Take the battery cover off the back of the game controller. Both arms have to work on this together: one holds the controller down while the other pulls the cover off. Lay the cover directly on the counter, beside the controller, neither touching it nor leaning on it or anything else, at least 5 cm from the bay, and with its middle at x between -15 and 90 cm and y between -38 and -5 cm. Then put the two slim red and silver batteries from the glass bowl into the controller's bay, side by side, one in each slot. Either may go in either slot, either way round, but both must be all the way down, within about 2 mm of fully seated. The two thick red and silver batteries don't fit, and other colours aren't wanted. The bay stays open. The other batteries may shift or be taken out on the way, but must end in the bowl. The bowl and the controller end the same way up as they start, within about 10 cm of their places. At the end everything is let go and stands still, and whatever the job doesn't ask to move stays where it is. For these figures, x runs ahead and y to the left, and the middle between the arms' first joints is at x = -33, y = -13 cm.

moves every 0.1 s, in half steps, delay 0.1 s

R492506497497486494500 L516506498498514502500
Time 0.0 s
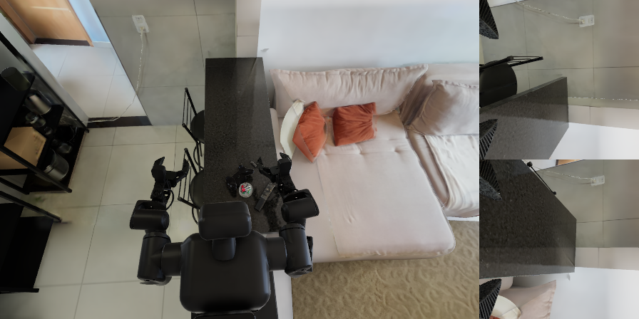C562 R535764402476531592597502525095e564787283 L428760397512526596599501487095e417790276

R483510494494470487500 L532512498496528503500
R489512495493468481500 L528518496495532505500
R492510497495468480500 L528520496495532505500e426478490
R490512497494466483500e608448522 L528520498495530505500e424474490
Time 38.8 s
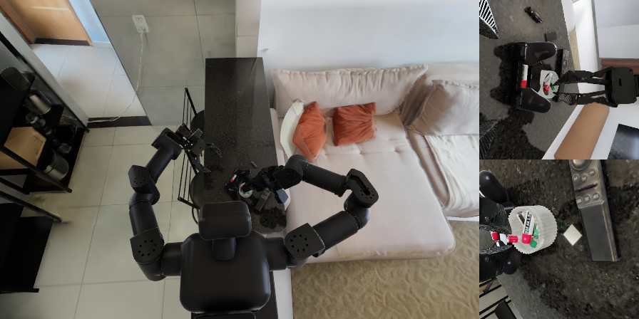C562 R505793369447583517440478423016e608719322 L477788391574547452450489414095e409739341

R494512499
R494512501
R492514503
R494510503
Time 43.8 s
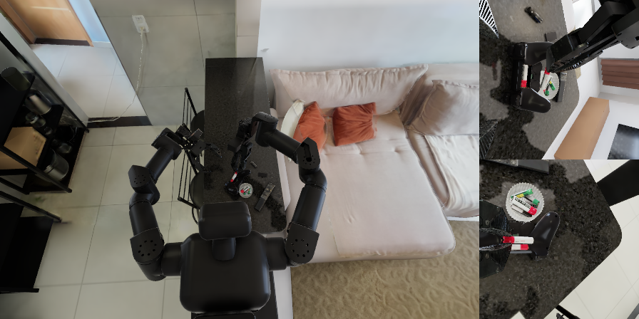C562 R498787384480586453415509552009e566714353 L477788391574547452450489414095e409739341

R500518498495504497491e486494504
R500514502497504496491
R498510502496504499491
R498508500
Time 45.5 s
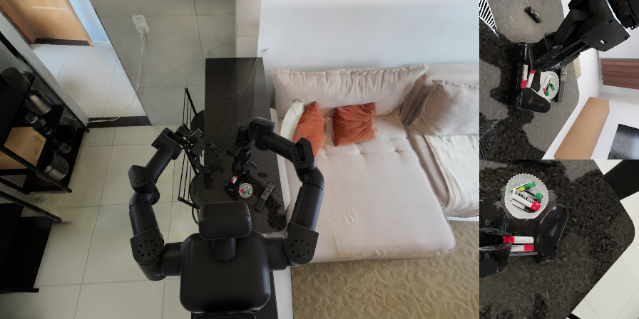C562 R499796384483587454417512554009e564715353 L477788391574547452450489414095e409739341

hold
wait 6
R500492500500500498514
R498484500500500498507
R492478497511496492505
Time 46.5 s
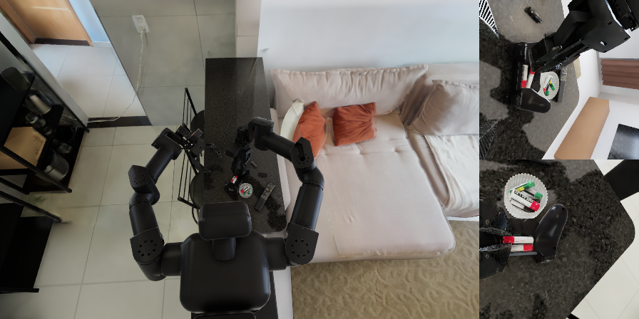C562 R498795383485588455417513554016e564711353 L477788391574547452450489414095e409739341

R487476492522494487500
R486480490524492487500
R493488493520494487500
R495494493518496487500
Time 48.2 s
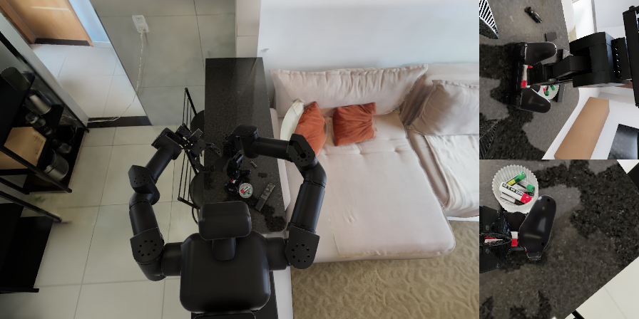C562 R494797379497596474415512552000e563703353 L477788391574547452450489414095e409739341

R504510497
R502494498
R500480498
R510484515
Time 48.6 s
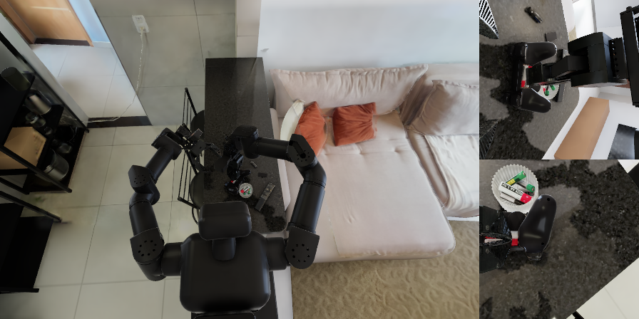C562 R494795380498596473415513551000e563704353 L477788391574547452450489414095e409739341

R516496532
R516504526
R507510507
R502514500
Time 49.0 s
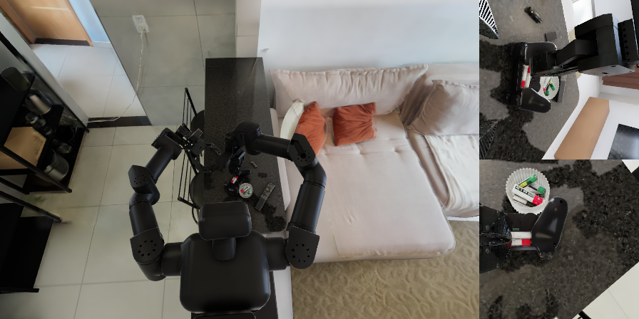C562 R496795383498596473415512552000e563704353 L477788391574547452450489414095e409739341

R502516500
R502516498
R501514496
R501510496e502514502
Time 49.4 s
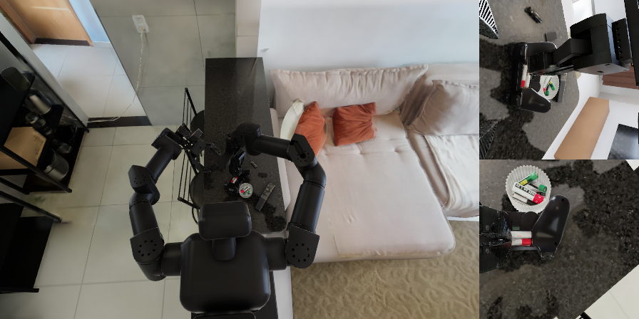C562 R496797384498596474415512552000e563704353 L477788391574547452450489414095e409739341

R500482498
R496456501
R494464503
R494484503
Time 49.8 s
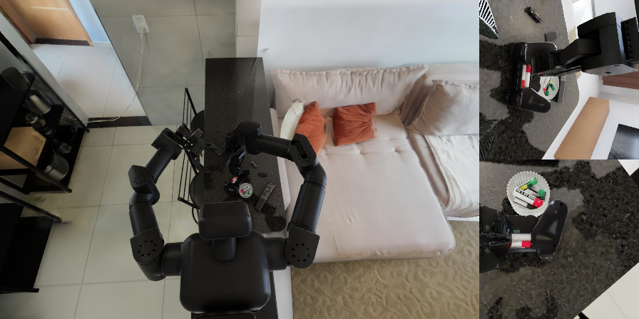C562 R496792384498596473415512552000e563704353 L477788391574547452450489414095e409739341

hold
hold
R510466503498500500540
R521430505498500500540
R542424500502500502540
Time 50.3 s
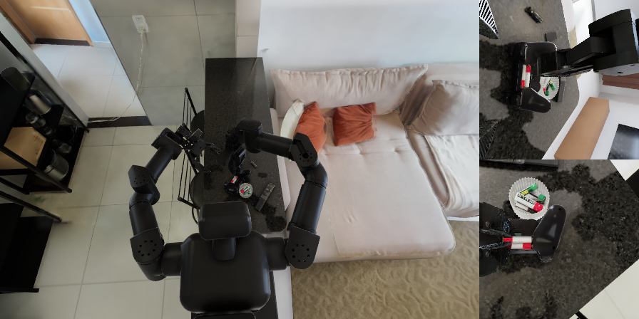C562 R499784384498596472415514551031e567701351 L477788391574547452450489414095e409739341

R560436484502500502534
R545466486500500500522
R516486498500502500513
R500500498500500500505
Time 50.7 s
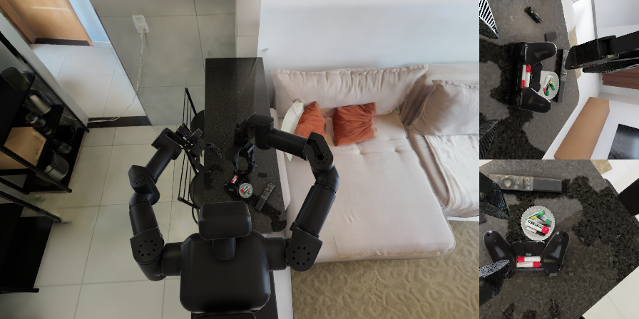C562 R506778382498596473415513552058e573697348 L477788391574547452450489414095e409739341

hold
hold
hold
hold
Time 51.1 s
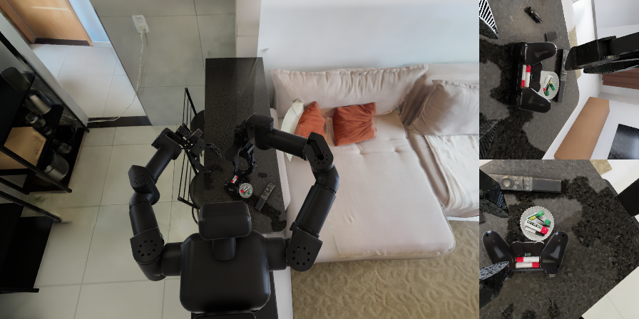C562 R506778382498596473415513552059e573697348 L477788391574547452450489414095e409739341

hold
hold
hold
hold
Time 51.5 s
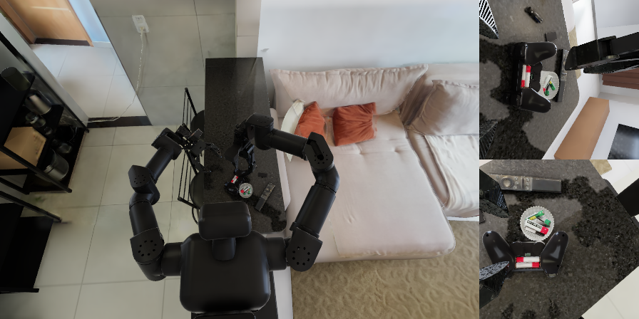C562 R506778382498596473415513552059e573697348 L477788391574547452450489414095e409739341

hold
hold
hold
hold
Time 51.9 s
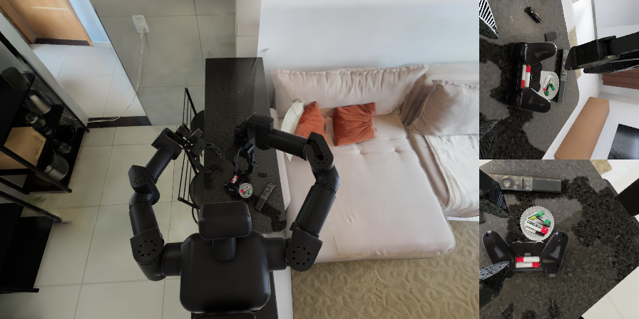C562 R506778382498596473415513552059e573697348 L477788391574547452450489414095e409739341

hold
hold
hold
hold
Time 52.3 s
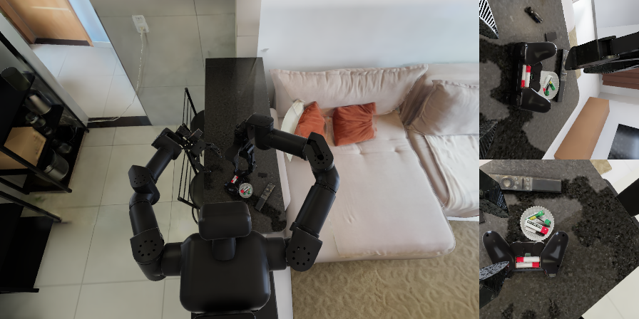C562 R506778382498596473415513552059e573697348 L477788391574547452450489414095e409739341

done
